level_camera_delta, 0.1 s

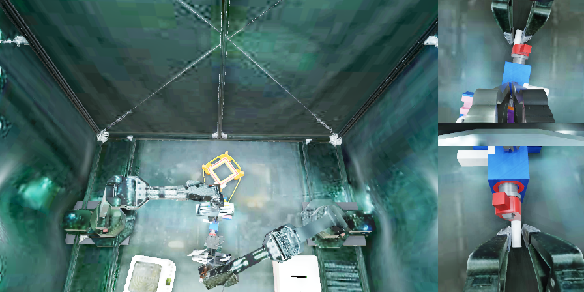R 0 1215 139, 10 70 70, 99 -1 -13, 9. L 9 1160 223, 4 97 -25, -100 4 -2, 0. Camera 1231, 2 90 44, 100 -2 0

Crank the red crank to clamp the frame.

R489503501500499501491 L497509499501501502500
